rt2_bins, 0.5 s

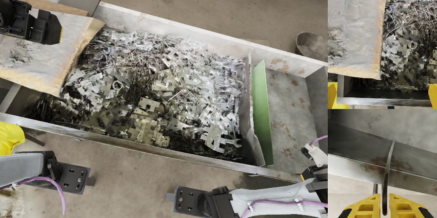R 143 -600 156, -10 -5 -99, 31 -95 1, 4. L 278 299 415, 50 2 -87, 2 -100 -1, 93. Camera 0 5 752, 43 -8 -90, 17 -97 17

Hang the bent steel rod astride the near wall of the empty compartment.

0 128 128 128 128 128 128 255 128 128 128 128 128 128 0
